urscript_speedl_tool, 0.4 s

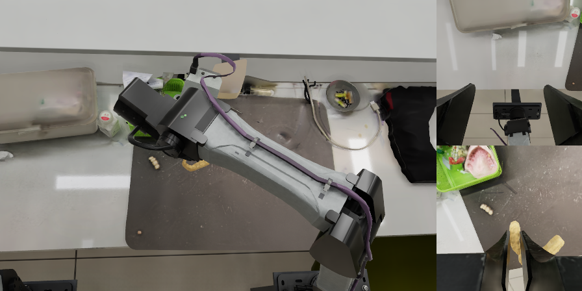R 4 680 279, 12 85 51, 96 3 -27, 13. L -361 530 261, -1 87 49, 100 -2 4, 87. Camera 853, 9 92 37, 100 -10 0

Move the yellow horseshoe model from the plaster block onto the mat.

speedl(in_tool([-0.136, 0.009, 0.059, -0.28, 0.00, 0.41]), a=5) # right
rq_move(255) # right
speedl(in_tool([0.000, 0.000, 0.000, 0.00, 0.00, 0.00]), a=5) # left
rq_move(0) # left
